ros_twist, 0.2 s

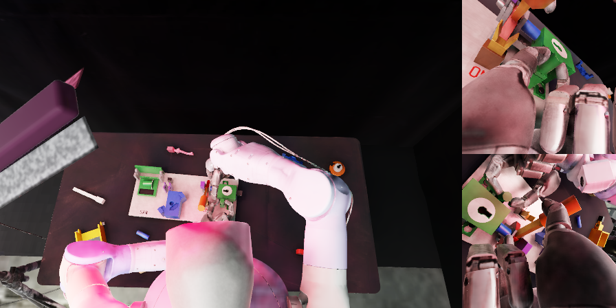R 420 7 124, -60 -4 -80, -80 -3 60, 66, tips -60 -51 201, -57 -130 203, -28 -74 101, -8 -76 93, 11 -84 84. L 395 -10 64, 98 -13 13, -13 -99 -2, 17, tips -45 82 193, -44 107 192, -28 79 96, -7 80 91, 12 87 82. Camera 74 -35 1201, 41 -1 -91, -3 -100 0

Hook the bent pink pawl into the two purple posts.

right_twist: {linear: {x: 0.000, y: 0.000, z: 0.000}, angular: {x: 0.00, y: 0.00, z: 0.00}}
right_gripper: {position: 0.070}
right_thumb: {thumb_x: 0.000, thumb_y: 0.000, thumb_z: 0.000}
right_index: {index_x: 0.000, index_y: 0.000, index_z: 0.000}
right_middle: {middle_x: 0.000, middle_y: 0.000, middle_z: 0.000}
right_ring: {ring_x: 0.000, ring_y: 0.000, ring_z: 0.000}
right_little: {little_x: 0.000, little_y: 0.000, little_z: 0.000}
left_twist: {linear: {x: -0.004, y: 0.001, z: 0.000}, angular: {x: -0.03, y: -0.01, z: 0.00}}
left_gripper: {position: 0.029}
left_thumb: {thumb_x: -0.006, thumb_y: -0.012, thumb_z: 0.005}
left_index: {index_x: -0.004, index_y: 0.011, index_z: 0.005}
left_middle: {middle_x: 0.000, middle_y: 0.000, middle_z: 0.000}
left_ring: {ring_x: 0.000, ring_y: 0.000, ring_z: 0.000}
left_little: {little_x: 0.000, little_y: 0.000, little_z: 0.000}
